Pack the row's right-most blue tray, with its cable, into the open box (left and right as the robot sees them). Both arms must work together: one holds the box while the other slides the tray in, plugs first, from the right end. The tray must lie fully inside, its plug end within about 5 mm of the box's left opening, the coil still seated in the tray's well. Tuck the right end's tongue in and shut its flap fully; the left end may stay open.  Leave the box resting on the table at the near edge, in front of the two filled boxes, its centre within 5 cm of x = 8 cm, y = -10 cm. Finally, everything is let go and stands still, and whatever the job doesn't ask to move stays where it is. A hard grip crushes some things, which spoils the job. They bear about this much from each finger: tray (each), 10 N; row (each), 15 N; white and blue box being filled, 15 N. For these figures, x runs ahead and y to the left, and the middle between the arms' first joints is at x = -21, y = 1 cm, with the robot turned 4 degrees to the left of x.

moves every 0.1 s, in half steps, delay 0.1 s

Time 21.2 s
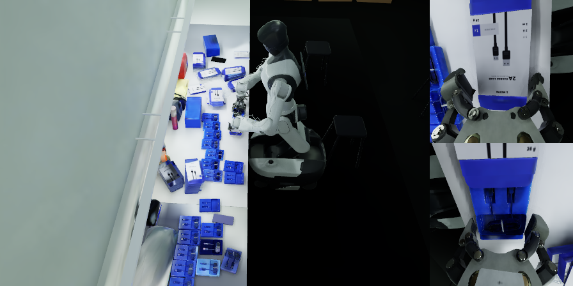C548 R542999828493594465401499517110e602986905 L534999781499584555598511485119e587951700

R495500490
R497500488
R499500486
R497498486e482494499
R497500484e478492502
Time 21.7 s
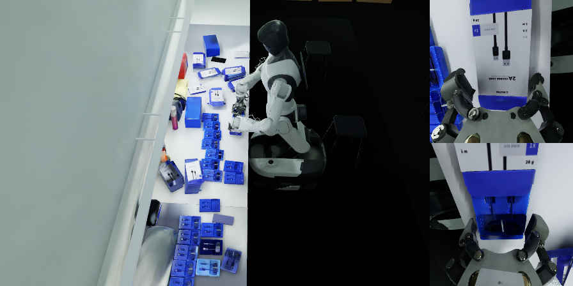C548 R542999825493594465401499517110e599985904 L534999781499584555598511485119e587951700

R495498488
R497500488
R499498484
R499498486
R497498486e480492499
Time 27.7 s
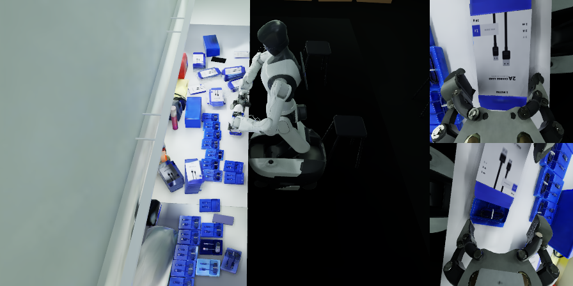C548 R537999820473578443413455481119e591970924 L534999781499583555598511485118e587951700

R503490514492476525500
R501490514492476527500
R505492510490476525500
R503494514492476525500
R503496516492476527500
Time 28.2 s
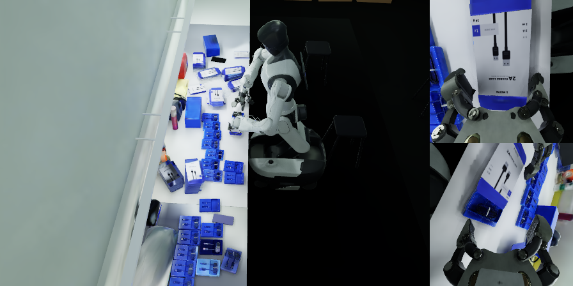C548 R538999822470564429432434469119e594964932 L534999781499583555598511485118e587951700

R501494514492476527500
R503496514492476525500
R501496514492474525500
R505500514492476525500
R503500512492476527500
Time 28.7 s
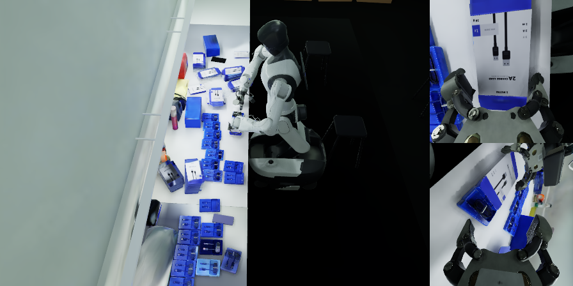C548 R539999824475549417459417463119e595960935 L534999781499583555598511485118e587951700

R509504511492476525500
R507506512492476525500
R511508509492476525500
R511508507492476527500
R506506504495486514500
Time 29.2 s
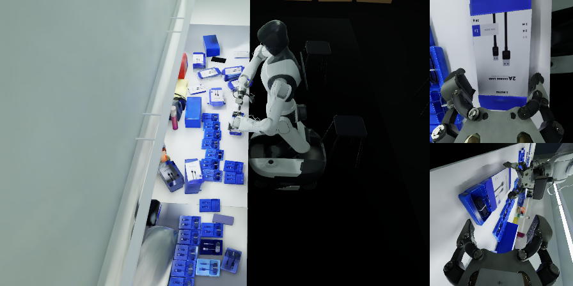C548 R542999825484536408489407465119e595959935 L534999781499583555598511485118e587951700

R500506504
hold
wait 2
R498506498
R500510496
R502514496
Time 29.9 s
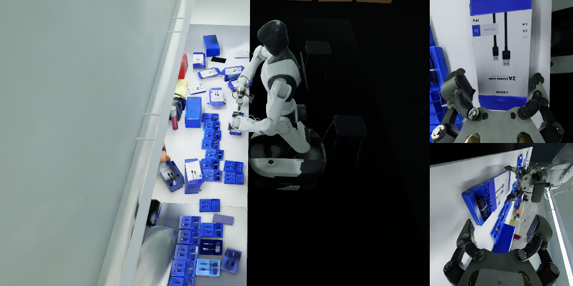C548 R542999826486534407494406466119e594960934 L534999781499583555598511485118e587951700

R502516496
R499512492
R499506488498502502500
R499504486
R501504486498500500500
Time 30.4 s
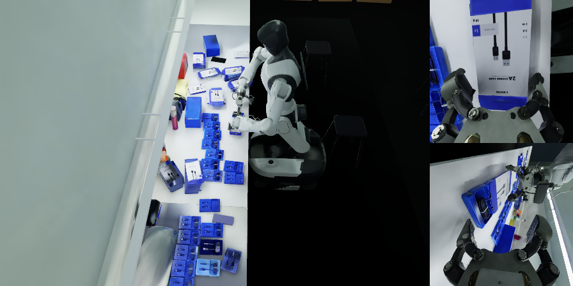C548 R541999824486533407494406467119e593962933 L534999781499583555598511485118e587951700

R501502490
R499502490
R499502488
R499502484
R499502486
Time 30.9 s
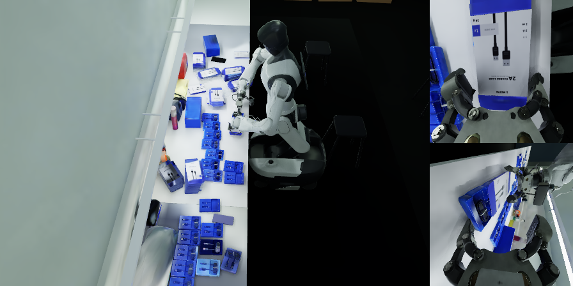C548 R541999821486532407494405468119e592964931 L534999781499583555598511485118e587951700

R499502488
R499502488498500500500
R497500488
R499500486496500500500
R499500486494500500500
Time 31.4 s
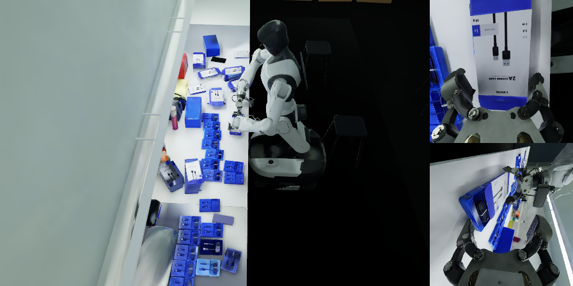C548 R541999818486531406494405469119e591965929 L534999781499583555598511485118e587951700

R499500486494500500500
R497498486494500500500
R497496486494500500500
R497498488494500500500
R499498488494500500500
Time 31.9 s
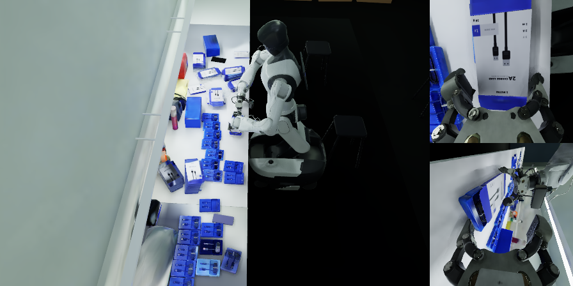C548 R540999814486526405495403474119e590967927 L534999781499583555598511485118e587951700

R499496486494500500500
R497496484492500501500
R497496488494500500500
R497500490496502500500
R497500488494502500500
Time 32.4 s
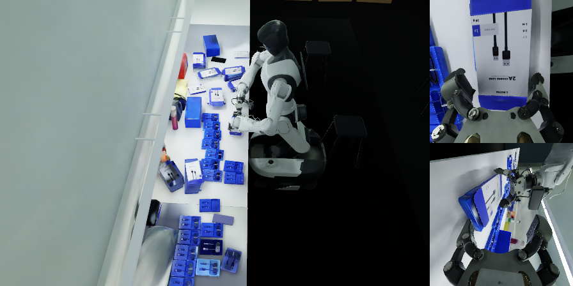C548 R540999811486521403496402480119e589969924 L534999781499583555598511485118e587951700

R497500486
R497500486496500500500
R497500486494500500500
R497502486494500500500
R497502486494500500500
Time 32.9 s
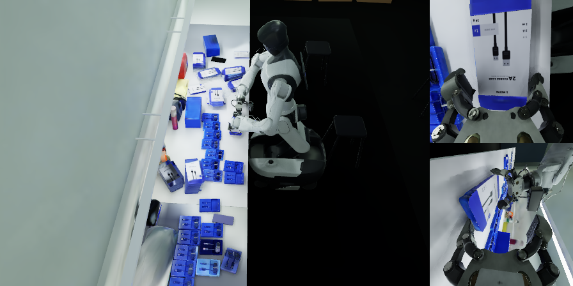C548 R539999808485516402496401484119e589971921 L534999781499583555598511485118e587951700

R497500490
R499502490
R497500488
R497500490
R500500502
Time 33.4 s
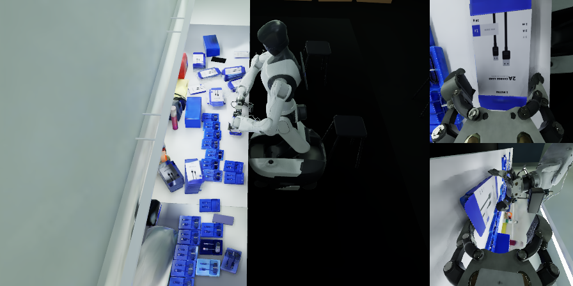C548 R539999805486514402497401487119e588973919 L534999781499583555598511485118e587951700

R501502512
R501502516
R501500516
R503498516
R503500512
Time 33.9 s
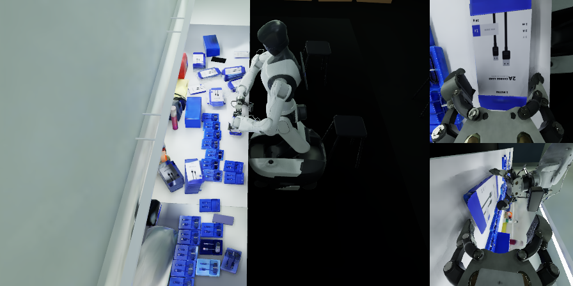C548 R539999808486514402497401486119e589972920 L534999781499583555598511485118e587951700

R501496510
R503492510
R501490512
R499490512
R499490512
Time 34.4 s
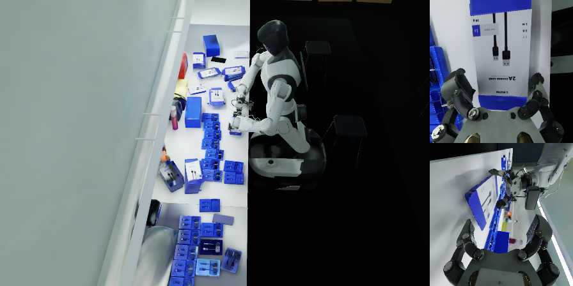C548 R540999810486514402496401487119e589971922 L534999781499583555598511485118e587951700

R499492510
R498490504
R498486500
R496484498
R496486498
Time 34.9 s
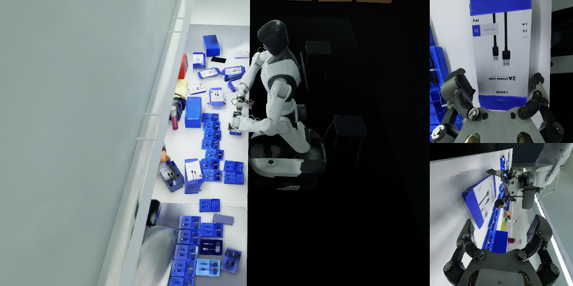C548 R540999811486514402496401486119e590970924 L534999781499583555598511485118e587951700

R496486498
R498484498
R496488500e508502503
R496494500e508504501
hold
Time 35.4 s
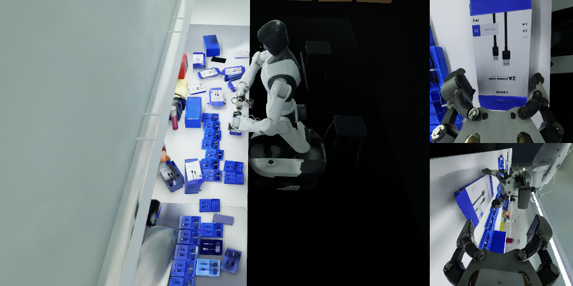C548 R540999810486514402497401487119e590969925 L534999781499583555598511485118e587951700

hold
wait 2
R499508492
R499516482
R499520486
R502520494
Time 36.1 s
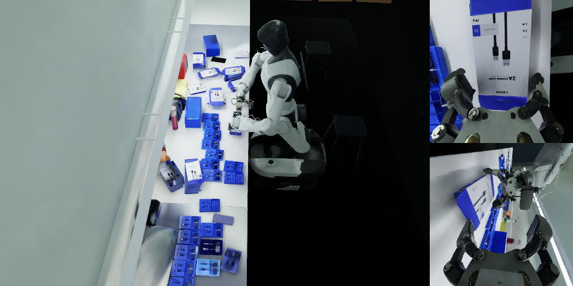C548 R539999808485514402497401486119e590971923 L534999781499583555598511485118e587951700

R502522498
R502520494
R501516490
R501512486
R501508482
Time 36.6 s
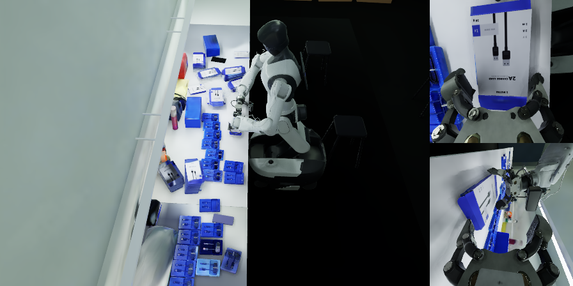C548 R539999807485514402497401486119e589973920 L534999781499583555598511485118e587951700

R499506480
R499506480
R499506480
R502502498
R505498514
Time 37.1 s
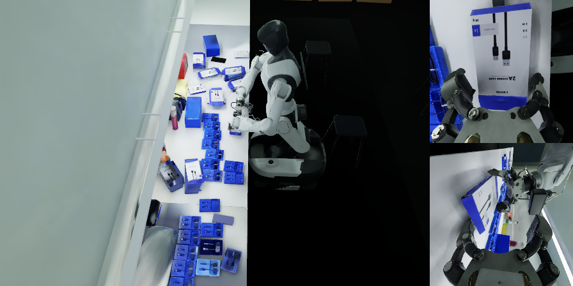C548 R538999803485514402497401486119e588974917 L534999781499584555598511485118e587951700

R506492522
R504488522
R501480510
R498478502
R496482494
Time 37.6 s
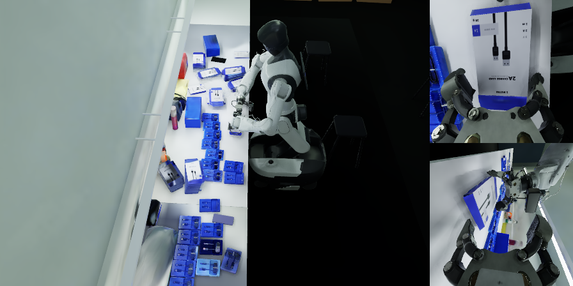C548 R540999806486514402496401486120e590973920 L534999781499584555598511485118e587951700

R495492492
R496496494
R498496496
R498498498
hold
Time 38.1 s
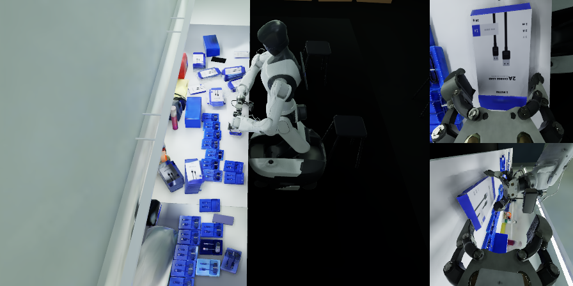C548 R539999805486514402496401486120e589972920 L534999781499584555598511485118e587951700

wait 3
R496500496
R494502494
R496506494
R498510496
R500510496
R502510494
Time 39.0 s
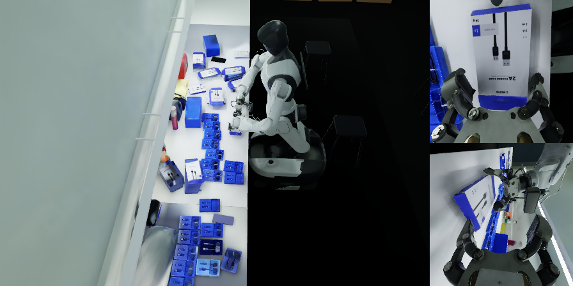C548 R538999804485514402497401486120e588973919 L534999781499584555598511485118e587951700

R504510494
R503510492
R503508492
R503506492
R504504496
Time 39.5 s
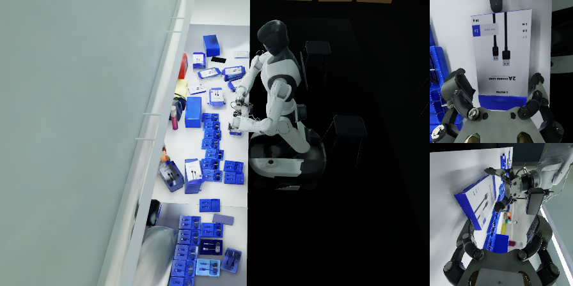C548 R537999802485514402497401486120e588974917 L534999781499584555598511485118e587951700

R504504496
R504504498
R504504498
R500500500
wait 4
R507498510
R511496519
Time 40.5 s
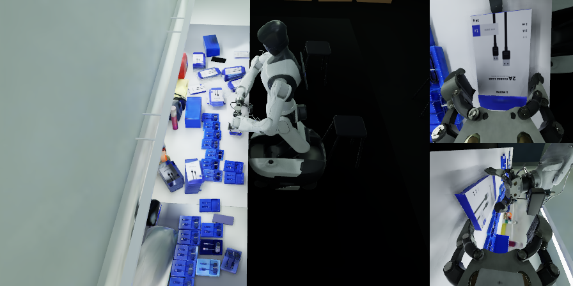C548 R537999802485514402497401486120e588973918 L534999781499584555598511485118e587951700

R513484537508500499500
R513474549516500497500
R508466562516502495500 L500496500e490488497
R507464566514502493500 L500494500e488484497
R505468566514502493500 L500492500
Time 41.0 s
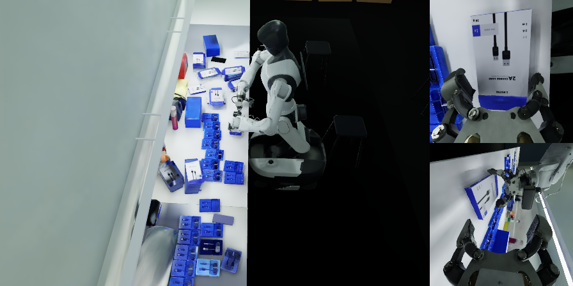C548 R540999813486524404493403477120e591966928 L534999781499584555598511485118e586950700

R503466566514502493500 L500492528
R505466568513504491500 L504494554
R503468566514504493500 L507494570
R503472566514504493500 L507494570
R503474568511504491500 L507494570
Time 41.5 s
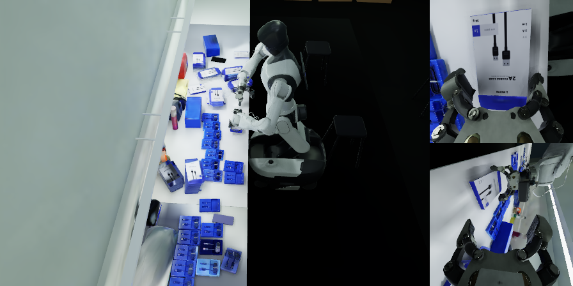C548 R542999829486536408484407466120e598954940 L536999790499584554598511485118e584953702

R503476568509506491500 L509494568
R501482570508508493500 L507496568
R501486574506508494500 L507496570e476522532
R499488572505510492500 L507494568e476520534
R499488572505510492500 L506494564
